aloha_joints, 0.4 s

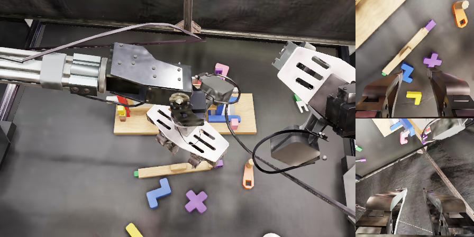R joints 10 -22 29 -55 79 -53, 136 -183 304, 76 25 -60, 9 87 48, 27. L joints 6 30 -16 -7 74 -53, 25 -30 116, -13 -4 -99, -54 -84 10, 38. Camera -168 -42 699, 42 5 -90, 11 -99 -1
[0.106, 0.521, -0.287, -0.127, 1.290, -0.918, 0.53, 0.176, -0.388, 0.514, -0.955, 1.377, -0.922, 0.38]

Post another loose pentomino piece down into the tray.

[-0.049, 0.610, -0.328, 0.066, 1.185, -0.979, 0.55, 0.170, -0.379, 0.516, -0.955, 1.374, -0.920, 0.38]
